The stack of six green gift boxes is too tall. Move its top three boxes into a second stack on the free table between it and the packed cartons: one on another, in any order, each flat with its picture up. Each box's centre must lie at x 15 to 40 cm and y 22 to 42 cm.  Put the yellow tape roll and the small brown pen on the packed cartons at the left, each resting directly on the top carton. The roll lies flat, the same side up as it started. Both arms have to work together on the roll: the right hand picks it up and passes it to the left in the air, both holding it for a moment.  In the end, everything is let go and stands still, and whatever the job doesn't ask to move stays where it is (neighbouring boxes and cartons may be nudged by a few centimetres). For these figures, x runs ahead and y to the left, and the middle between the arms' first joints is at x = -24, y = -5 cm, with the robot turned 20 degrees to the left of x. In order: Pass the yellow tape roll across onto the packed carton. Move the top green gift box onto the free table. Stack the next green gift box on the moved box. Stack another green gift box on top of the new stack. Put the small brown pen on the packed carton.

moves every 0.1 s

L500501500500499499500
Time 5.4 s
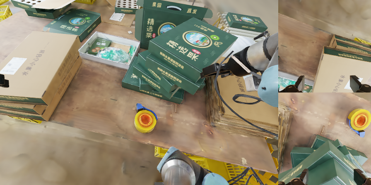C554 R580591340490589544401496485088 L398584312492587549402501483087

L501502501498497497500
L502505501496493494500
L504509502493489489500
L505512504490483485500
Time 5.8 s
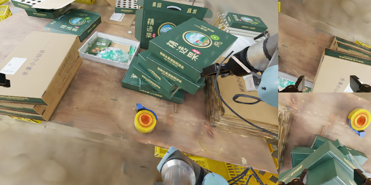C554 R580591340490589544401496485088 L398585312493588547402504479087

L506515505487478481500
L507518506484472477500
L507520507481466473500
L507521508478461470500
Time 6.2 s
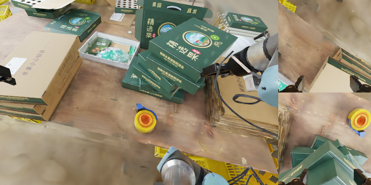C554 R580591340490589544401496485088 L400590313502594534412518456087

L507521509476456468500
L506520511473451466500
L505519513470447465500
L502517516467443465500
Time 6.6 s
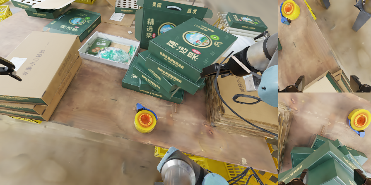C554 R580591340490589544401496485088 L401594315516597519437525426087

L499515520465441464500
L496513523462439464500
L491510527460438465500
L486508530459437465500
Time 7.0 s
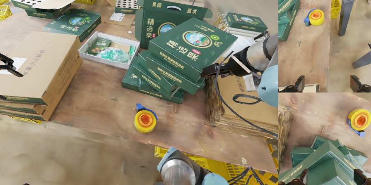C554 R580591340490589544401496485088 L401599321542591503493506400087

L481506533457438466500
L475505536457439466500
L470504537457442467500
L465503538458445468500
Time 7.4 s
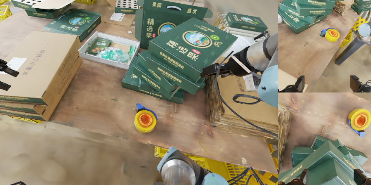C554 R580591340490589544401496485088 L397600327563578500535472410087

L462503537460449469500
L460503536462454471500
L459504533465459473500
L460504530469464475500
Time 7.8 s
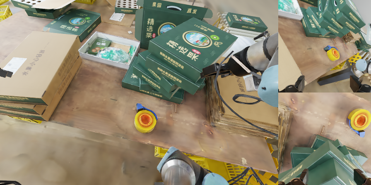C554 R580591340490589544401496485088 L388601336579561507554436445087

L463504525474470479500
L469504520479476483500
L477503515485483487500
L485502510490489492500
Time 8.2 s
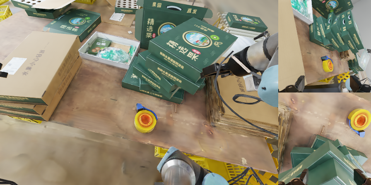C554 R580591340490589544401496485088 L380602342586548516551418475087

L491501506494494495500
L495500503497497498500
L497500502
L498500501
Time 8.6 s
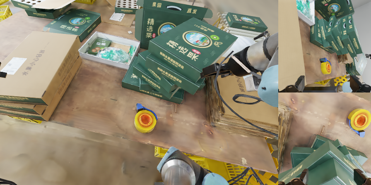C554 R580591340490589544401496485088 L378602343587547518550415480087

hold
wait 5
R496503499499500500500
R484512497495500501500
R468525492490501501500
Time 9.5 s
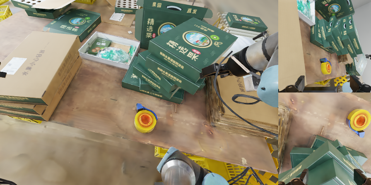C554 R578592340490590543401496485088 L378602343587547518550415481087

R451539486485501500500
R436550479481502498500
R427557472479502495500
R425559466480502492500
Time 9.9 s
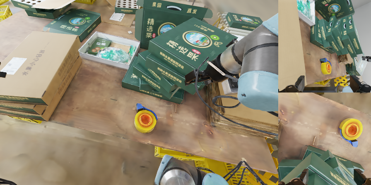C554 R565603336491595530401494487088 L378602343587547518550415480087

R430555463482502490500
R440548465486502489500
R455536471490502491500
R470524480494501493500
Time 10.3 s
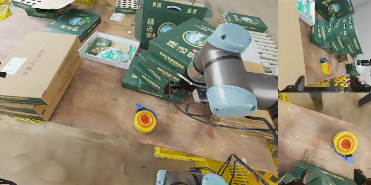C554 R550614328499598517401500489088 L378602343587547518550415480087

R483514488497501496500
R491507494
R496504497
R498502499
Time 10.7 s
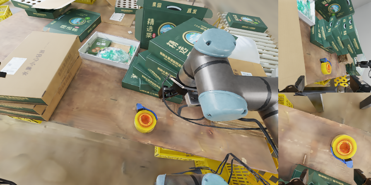C554 R546617326501599516401503490088 L378602343587547518550415480087

hold
hold
hold
R498504505499499500500
R490515518499498500500
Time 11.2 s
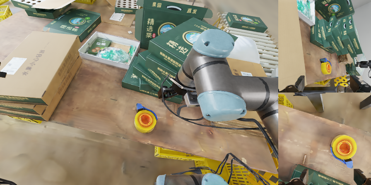C554 R546617326501599515401503490088 L378602343587547518550415480087

R479532536497496500500
R464554553496493500500
R449578564495491500500
R436599567494490500500
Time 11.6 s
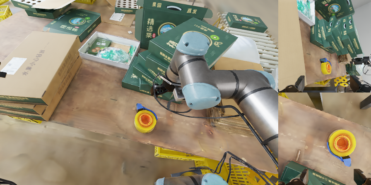C554 R539628337501599512401503485088 L378602343587547518550415480087

R447582551495492500500
R442592543495492500500
R442594533495492500500
R444593525496492499500
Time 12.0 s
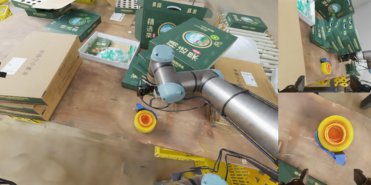C554 R525650349500600508402502478088 L378602343587547518550415480087

R453579517496493499500
R467556510497495500500
R481534505498497500500
R490517503
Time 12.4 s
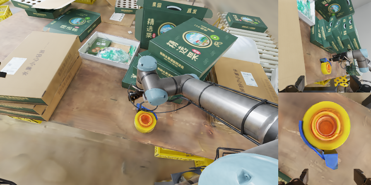C554 R516666352500600505404502473088 L378602343587547518550415480087

R495508502
R498503501
hold
hold
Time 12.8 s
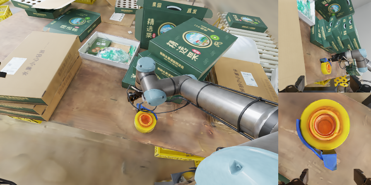C554 R515668352500600505404501473088 L378602343587547518550415480087

hold
hold
R500505501501500500479
R501511500501500500479
R501517500500499500479
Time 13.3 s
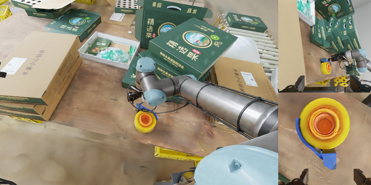C554 R515668353500600506404501473080 L378602343587547518550415480087

R501519498
R501522499500499500494
R501523499
R501520499
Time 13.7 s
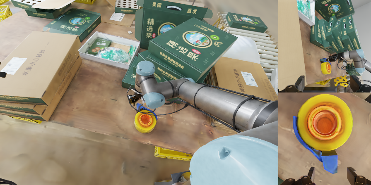C554 R515673353500600506404501472067 L378602343587547518550415480087

R501517499
R501514499
R501512499
R501511499
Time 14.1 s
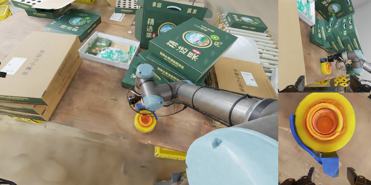C554 R515676353500600506404501472067 L378602343587547518550415480087

R501511499
R501511499
R501511498
R501511498
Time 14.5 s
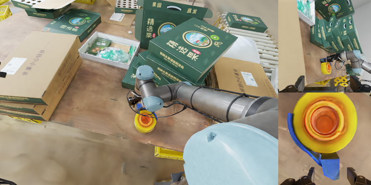C554 R515679353500600506404501472067 L378602343587547518550415480087

R501513498
R501515499
R501516499
R501517499
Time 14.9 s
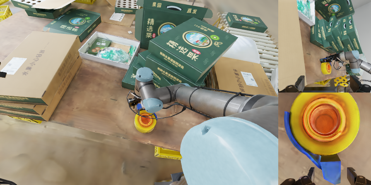C554 R515682353500600506404501472067 L378602343587547518550415480087

R501518499
R501519499
R501521499
R501522499
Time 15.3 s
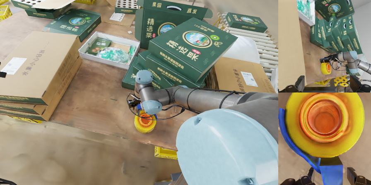C554 R515686353500600506404501472067 L378602343587547518550415480087

R501518498499500499460
R501513498499500499460
R501508498499500499460
R501504498
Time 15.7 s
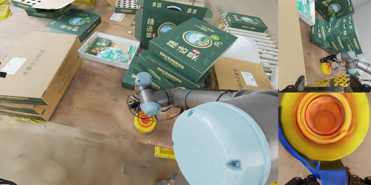C554 R515689353500600505404501472046 L378602343587547518550415480087

R501502499500500500460
R501502499500500500460
R501501499500500500460
R501502498500500500460
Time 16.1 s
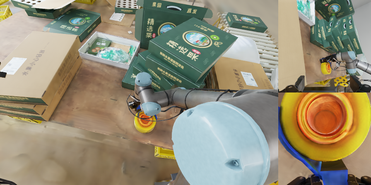C554 R515689353500600506404502472041 L378602343587547518550415480087

R501501498
R501501498
R501501498
R501501498
R501501498
R501501498
R501496498 L497501502498498498500
R501490498 L494501503497496497500
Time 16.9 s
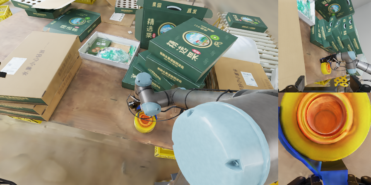C554 R515689353500600506404502472041 L378602343587547518549415481087

R501484498 L491502505495494495500
R501478499 L488502506493493494500
R500474501500500500461 L486502507492492493500
R500476501500500500462 L487502506493493494500
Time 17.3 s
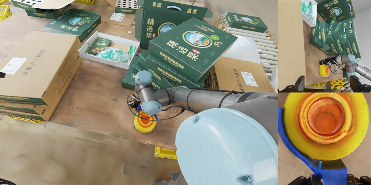C554 R515686352500600505404502472039 L376602344588544520547413486087

R500476501500500500462 L487502506493493494500
R500476501 L487502506494493494500
R500476501 L488502506494493494500
R500477501 L488502506494494494500
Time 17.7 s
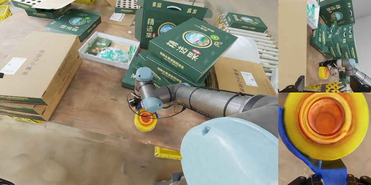C554 R515681352500600505404502472039 L373603346588541523543410495087

R500478501 L489502506494494495500
R500480501 L490502505495495495500
R500484501 L492502504496496497500
R500485501 L493501503497496497500
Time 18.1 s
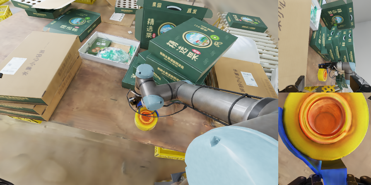C554 R515677352500600505404502472039 L371603347589538525539408501087

R500486501 L494501503497496497500
R500487501 L494501503497497497500
R500487501 L494501503497497497500
R500488501 L495501503497497498500
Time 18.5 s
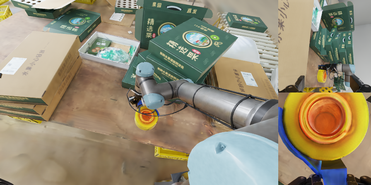C554 R515674352500600505404502472039 L369603347589537526537407503087

R500488501 L495501502498497498500
R500489501 L495501502498497498500
R500489501 L495501502498498498500
R500490501 L496502502498498498500
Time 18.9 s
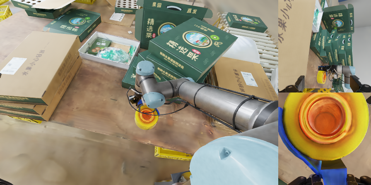C554 R515672352500600505404502472039 L368603348589536528536407506087

R500491501 L496502502498498498500
R500491501 L497501502
R500492501 L497501502
R500492501 L497501501
